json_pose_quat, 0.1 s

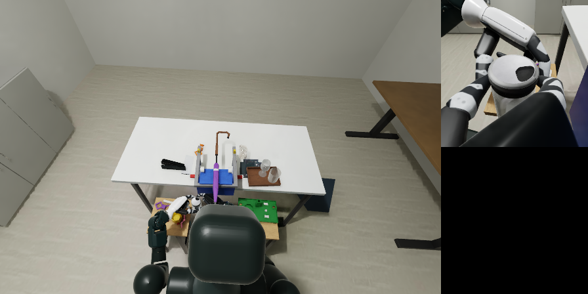R 397 155 66, -21 92 -34, 98 20 -7, 50, tips 10 62 189, 26 129 188, 7 87 132, -14 98 127, -34 112 121. L 393 159 48, 18 -92 -35, 97 22 -6, 69, tips 8 84 192, -3 154 195, 15 94 146, 37 102 140, 57 114 132. Camera -41 1 1134, 62 4 -78, 10 -99 2
{"right": {"position": [0.397, 0.155, 0.066], "rotation": [0.463, -0.533, -0.622, -0.339], "gripper": 0.050, "thumb": [0.010, 0.062, 0.189], "index": [0.026, 0.129, 0.188], "middle": [0.007, 0.087, 0.132], "ring": [-0.014, 0.098, 0.127], "little": [-0.034, 0.112, 0.121]}, "left": {"position": [0.393, 0.159, 0.048], "rotation": [0.427, 0.500, 0.653, -0.376], "gripper": 0.069, "thumb": [0.008, 0.084, 0.192], "index": [-0.003, 0.154, 0.195], "middle": [0.015, 0.094, 0.146], "ring": [0.037, 0.102, 0.140], "little": [0.057, 0.114, 0.132]}}

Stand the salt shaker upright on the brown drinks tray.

{"right": {"position": [0.396, 0.156, 0.069], "rotation": [0.464, -0.527, -0.622, -0.347], "gripper": 0.039}, "left": {"gripper": 0.074, "thumb": [0.008, 0.085, 0.191], "index": [-0.003, 0.153, 0.195]}}
